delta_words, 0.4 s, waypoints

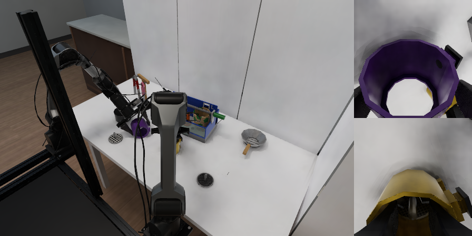R -27 719 719, 1 100 6, 100 -1 1, 35. L -177 718 820, 59 76 -29, 80 -50 32, 92. Camera 764, 0 63 78, 100 0 0

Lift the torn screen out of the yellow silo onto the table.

R right 1 down 1 near 5 tipnear 1 close 1 L left 3 down 3 near 5 cw 1 close 1
